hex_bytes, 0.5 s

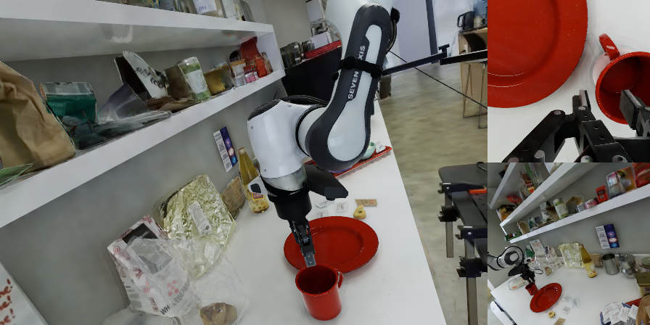R 19 411 515, 0 100 0, 2 0 -100, 35. Camera 525, -10 29 95, 95 31 0

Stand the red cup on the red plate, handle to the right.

8097FF87180280481995E
